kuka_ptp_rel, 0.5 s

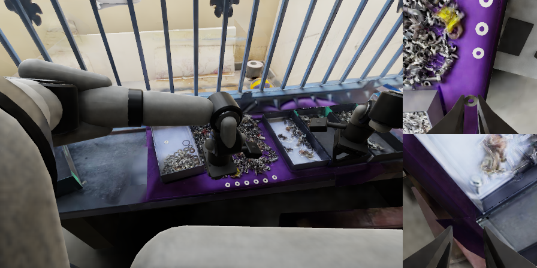R joints -20 80 -27 -128 -3 56 -66, 434 -343 74, 1 0 -100, 89 -46 1, 32. L joints -61 27 -80 -110 63 75 7, 369 19 61, 5 -2 -100, -97 -25 -4, 13. Torso joints 560. Base. Camera 62 61 549, 69 1 -72, 2 -100 1

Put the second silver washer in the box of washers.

R: GRIP(31.6)
L: PTP_REL {A1 -4.63, A2 8.72, A3 -0.08, A4 -1.66, A5 -8.87, A6 -6.61, A7 -10.04}
L: GRIP(8.1)
